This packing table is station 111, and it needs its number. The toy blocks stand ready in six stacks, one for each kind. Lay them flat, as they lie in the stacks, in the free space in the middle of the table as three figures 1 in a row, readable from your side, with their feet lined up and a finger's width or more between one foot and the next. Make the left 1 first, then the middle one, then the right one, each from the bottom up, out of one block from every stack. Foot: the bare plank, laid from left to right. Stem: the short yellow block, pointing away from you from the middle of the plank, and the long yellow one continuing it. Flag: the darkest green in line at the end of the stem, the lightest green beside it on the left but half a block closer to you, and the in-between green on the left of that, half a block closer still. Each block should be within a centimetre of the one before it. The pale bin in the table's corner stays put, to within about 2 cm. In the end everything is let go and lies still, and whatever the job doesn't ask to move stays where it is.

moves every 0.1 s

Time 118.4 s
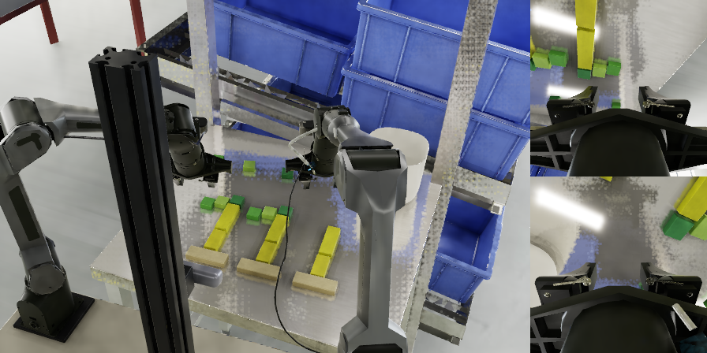C538 R526709503497593536400497498053 L461697488504590544400499510054

R455489570516512498500 L502510500497500500500
R457485572519514500500 L504511500
R469482557518512500500 L504511499
R480478542516510500500 L504511499
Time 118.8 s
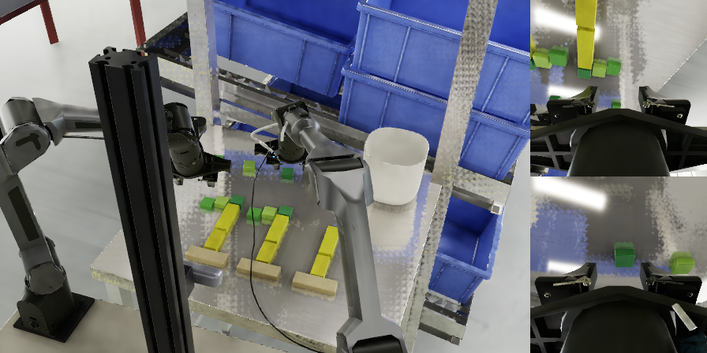C538 R512714524502588548401496512053 L461697488504590544401500510054

R493475524511505499500 L503510499
R500472513509503498500 L502509500
R503470507507501497500 L501506500
R503470506507500497500 L500503500
